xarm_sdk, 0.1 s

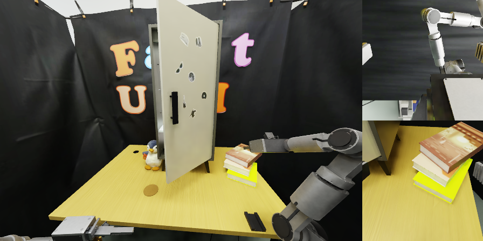R 615 -341 333, 87 -1 -50, -1 -100 0, 92. L 359 147 175, 4 -100 -1, 0 -1 100, 92. Base. Head 0 13. Camera 123 -1 589, 97 1 -24, 0 -100 -1
right.set_servo_cartesian([615.3, -341.0, 333.2, 179.7, -60.1, -0.5])
right.set_gripper_position(850)
left.set_servo_cartesian([359.4, 147.3, 175.2, 90.4, 0.1, 2.2])
left.set_gripper_position(850)
base.move(0.0, 0.0, 0.0)
head.move(0.0, 13.4)

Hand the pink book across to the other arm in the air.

right.set_servo_cartesian([615.3, -341.0, 333.3, 179.7, -60.2, -0.6])
left.set_servo_cartesian([359.6, 147.5, 175.2, 90.5, 0.0, 2.2])
base.move(7.4, -6.2, 0.2)
